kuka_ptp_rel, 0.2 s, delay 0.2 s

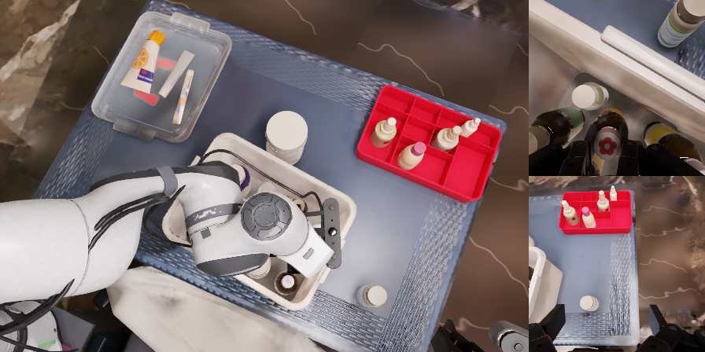R joints -5 -63 -7 -161 -1 126 -9, 351 -409 395, 48 1 -88, -2 -100 -2, 88. L joints -32 21 -17 -121 5 152 14, 414 -128 125, 9 -19 -98, -91 -40 -1, 27. Camera 276 -107 1113, 24 10 -97, 40 -92 0

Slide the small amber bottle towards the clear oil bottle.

L: PTP_REL {A1 0.03, A2 -0.06, A3 -0.02, A4 -0.10, A5 0.00, A6 0.03, A7 0.00}
L: GRIP(0.1)
